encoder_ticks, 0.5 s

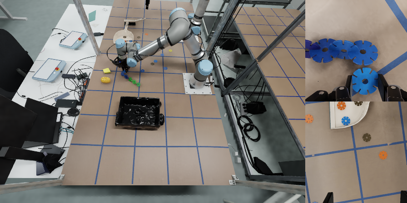R joints 92 -93 90 -93 -94 10, 495 -238 373, 9 -6 -99, -13 -99 5, 88. L joints -90 -129 -85 -53 92 -53, 698 252 27, 0 0 -100, 82 -57 0, 38. Camera 460 1130 1018, -3 -48 -88, -100 -1 5
3093,987,3073,990,984,2156,88,1026,577,1075,1448,3098,1442,38

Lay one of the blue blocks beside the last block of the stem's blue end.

3093,987,3073,990,984,2156,88,1026,568,1074,1456,3098,1443,36
